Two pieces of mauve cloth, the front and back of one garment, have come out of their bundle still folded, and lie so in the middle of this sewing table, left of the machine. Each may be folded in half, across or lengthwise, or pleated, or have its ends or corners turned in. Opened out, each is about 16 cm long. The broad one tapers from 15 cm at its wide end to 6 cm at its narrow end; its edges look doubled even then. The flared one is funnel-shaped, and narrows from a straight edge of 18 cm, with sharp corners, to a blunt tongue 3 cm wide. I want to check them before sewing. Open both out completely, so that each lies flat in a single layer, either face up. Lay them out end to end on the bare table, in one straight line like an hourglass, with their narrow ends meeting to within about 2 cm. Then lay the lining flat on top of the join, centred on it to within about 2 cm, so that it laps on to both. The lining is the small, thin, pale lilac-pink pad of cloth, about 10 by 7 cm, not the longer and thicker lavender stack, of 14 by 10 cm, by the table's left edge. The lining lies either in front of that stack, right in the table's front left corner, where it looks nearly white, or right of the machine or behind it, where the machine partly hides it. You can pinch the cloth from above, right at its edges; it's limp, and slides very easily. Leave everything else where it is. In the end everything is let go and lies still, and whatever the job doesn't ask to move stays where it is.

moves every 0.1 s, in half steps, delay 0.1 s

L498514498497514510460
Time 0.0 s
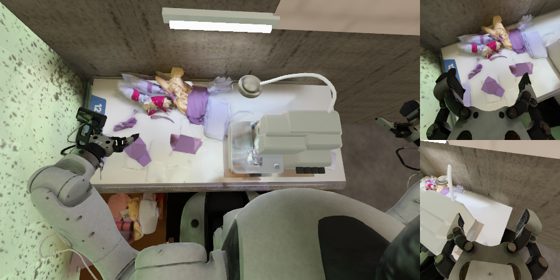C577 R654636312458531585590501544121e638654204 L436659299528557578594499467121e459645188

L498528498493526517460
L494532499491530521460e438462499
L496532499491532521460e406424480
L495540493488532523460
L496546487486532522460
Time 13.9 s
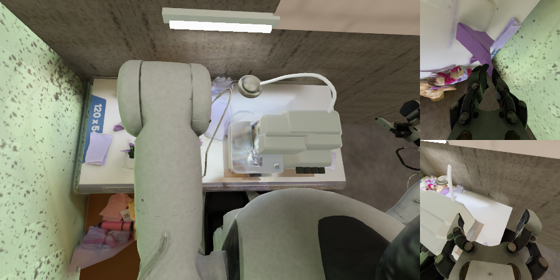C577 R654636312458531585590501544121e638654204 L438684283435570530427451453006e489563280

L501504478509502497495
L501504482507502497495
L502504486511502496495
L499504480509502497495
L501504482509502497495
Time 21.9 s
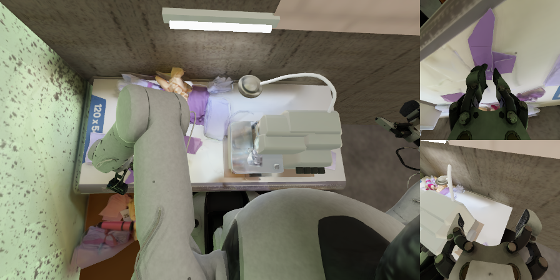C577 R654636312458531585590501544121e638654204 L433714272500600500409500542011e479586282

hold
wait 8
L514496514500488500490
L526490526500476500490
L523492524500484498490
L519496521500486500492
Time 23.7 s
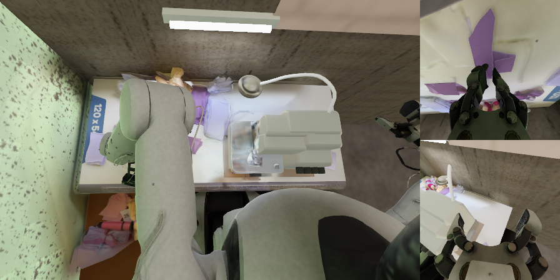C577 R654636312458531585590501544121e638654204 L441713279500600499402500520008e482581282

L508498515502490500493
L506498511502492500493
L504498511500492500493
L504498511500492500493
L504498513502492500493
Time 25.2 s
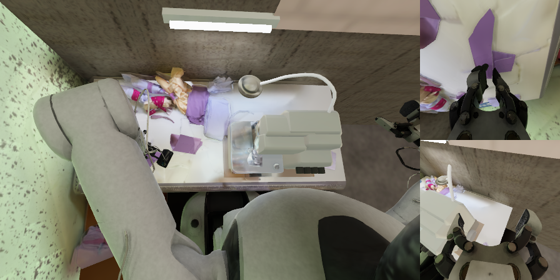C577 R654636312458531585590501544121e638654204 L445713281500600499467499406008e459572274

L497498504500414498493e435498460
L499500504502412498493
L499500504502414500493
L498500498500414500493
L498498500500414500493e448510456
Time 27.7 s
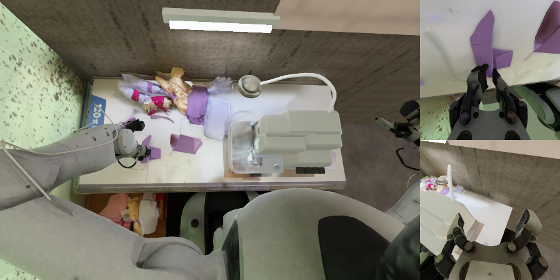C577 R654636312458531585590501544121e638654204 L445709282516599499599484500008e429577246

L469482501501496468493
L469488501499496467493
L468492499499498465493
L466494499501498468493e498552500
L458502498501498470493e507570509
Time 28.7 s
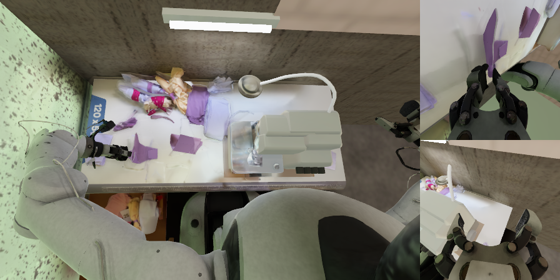C577 R654636312458531585590501544121e638654204 L429705282565576499576435500008e429604243

L476520500502494502493e513550482
L478520499502492510493e493506479
L486514500500496514493e481478479
L492506501500500510493
L492506501501500508493
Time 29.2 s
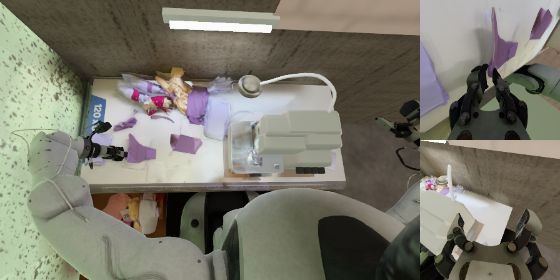C577 R654636312458531585590501544121e638654204 L423710282559581500581441501008e430611238

L492504499499500506493
L492504499500500514493
L490508500500498524493
L496502499501500522493
L502498500500502510493
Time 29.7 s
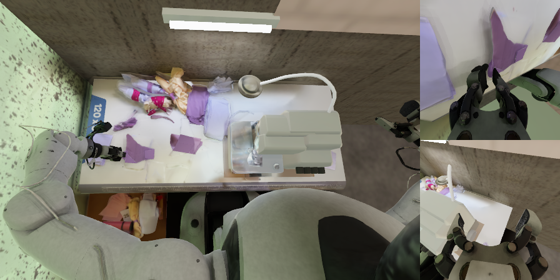C577 R654636312458531585590501544121e638654204 L420712282544590500590456502008e426605234

L504496503
hold
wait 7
L500498500500500500514
L500496500500500500511
L500484500498492510507
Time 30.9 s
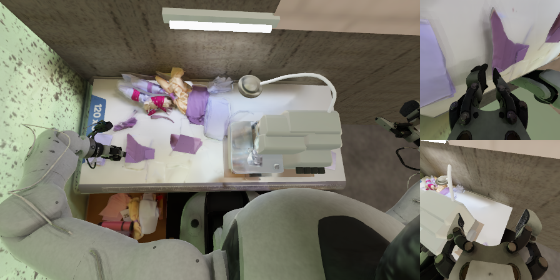C577 R654636312458531585590501544121e638654204 L421711282544590500590456501017e424601231

L498474500495484521500
L506466501494484525500
L512466502496484528500
L514474504497480520500
L514484504498474512500
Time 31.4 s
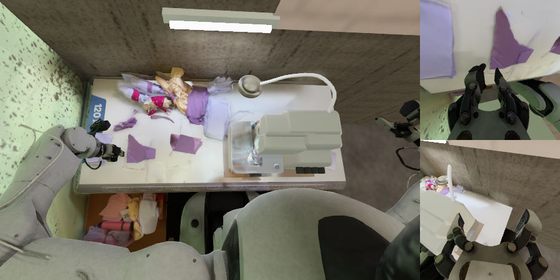C577 R654636312458531585590501544121e638654204 L420706282524597500596477517017e421593224

L510492502496468512500
L512494502496468512500
L514494502498470510500
L512496502498470510500
L512496500496468512500
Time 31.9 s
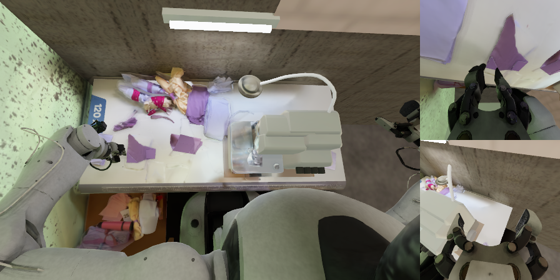C577 R654636312458531585590501544121e638654204 L422704282512599502588489545017e420590220

L514496500496468512500
L514496500496470512500
L512496500496470512500
L510498500499484506500
L508500501
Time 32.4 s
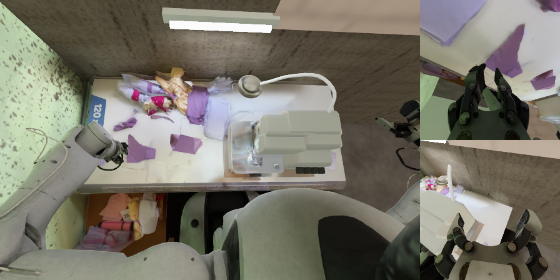C577 R654636312458531585590501544121e638654204 L424703281501600500573500569017e420590220

hold
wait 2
L507518497500496500500
L511530496500492500500
L511534492498494500500
L509528493498496500500
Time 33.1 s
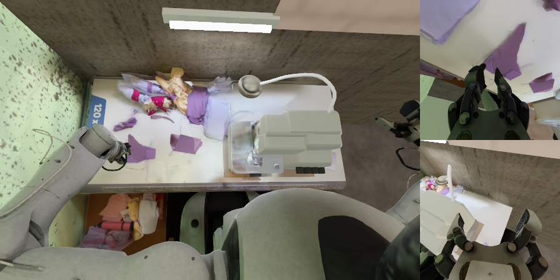C577 R654636312458531585590501544121e638654204 L425707281501600501570499571017e420591221

L507522495
L505518497
L503516496500498500500
L503516496
L502516498
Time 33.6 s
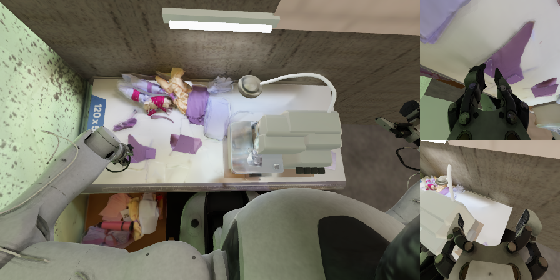C577 R654636312458531585590501544121e638654204 L426712280501600500568499573017e420594223

L502514498
L502512498
L502508498
L502504498
hold
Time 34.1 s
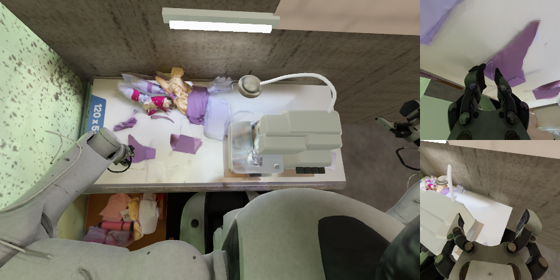C577 R654636312458531585590501544121e638654204 L426714280501600500568499573017e421595224

hold
hold
hold
hold
hold
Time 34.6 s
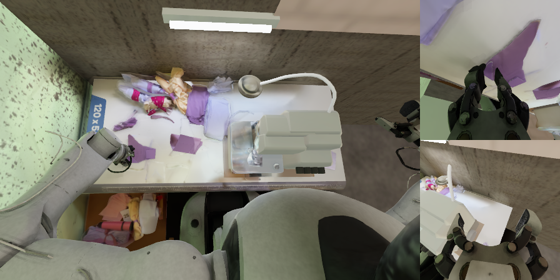C577 R654636312458531585590501544121e638654204 L426714280501600500568499573017e421595224

L502500500500498500482
L500500500500498500482
L500500500500500500493
L500500500500500500493
L500500500500500500493
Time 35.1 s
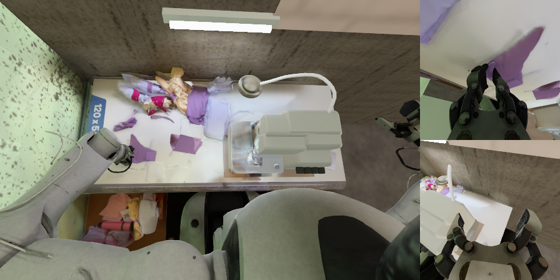C577 R654636312458531585590501544121e638654204 L427714280501600500568499573008e421594223

hold
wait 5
L502496502516500502493
L502492502532500505493
L502490490534498505493
L502490488534498503493
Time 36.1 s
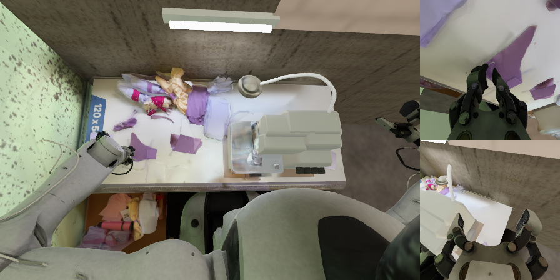C577 R654636312458531585590501544121e638654204 L427713282498598520568487572008e420592218

L502492486534500503493
L498492484534498505493
L500494484533498507493
L500494484531496507493
L501494482531494509493
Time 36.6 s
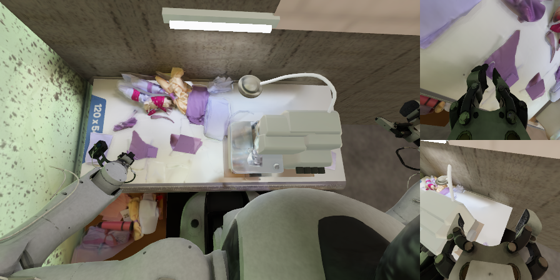C577 R654636312458531585590501544121e638654204 L428710282493587549569468566008e419588211

L499494480530492513493
L503496478530492513493
L507496481531492511493
L505498479526488512493
L503500478523484512493
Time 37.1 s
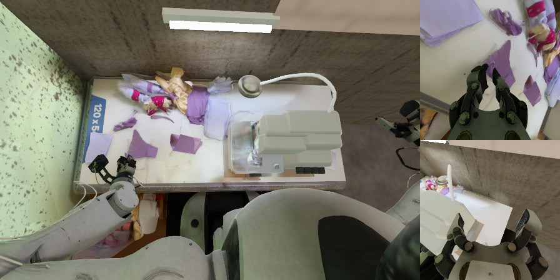C577 R654636312458531585590501544121e638654204 L427706279479566572568457559008e419592212

L505500481519476511493
L503500480514470512493
L509502481512470512493
L509502483513470510493e517558509
L508502485510470503493e514550500
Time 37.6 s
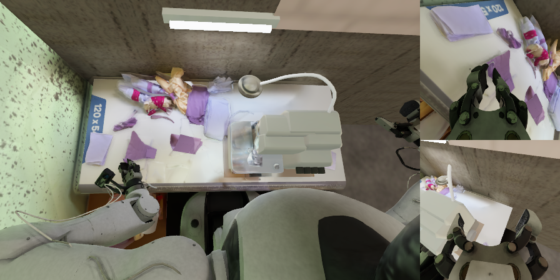C577 R654636312458531585590501544121e638654204 L427705275454550573558454567008e422603217

L503504482506466499493
L502504484505464495493
L506506489503464490493
L504504488502466490493
L505504491503466490493
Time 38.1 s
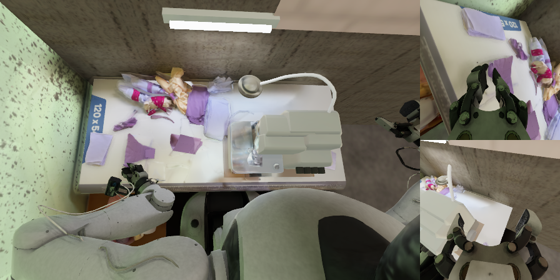C577 R654636312458531585590501544121e638654204 L427706270433549555529449581008e425613218

L503504490504466486493e509526465
L499508482503464482493
L498506486503468480493
L502508488504472476493
L500506490504474474493
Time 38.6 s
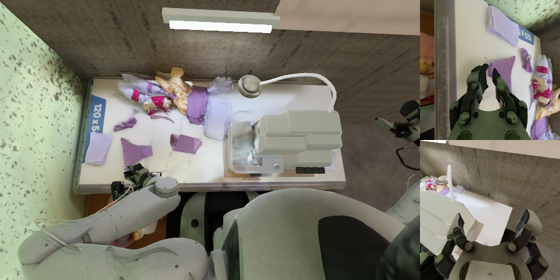C577 R654636312458531585590501544121e638654204 L428709267429560536495445583008e426615213

L496504489504474474493
L495504491504476474493
L495504491504478474493e488470486
L495502493503482470493
L495504491501484468493
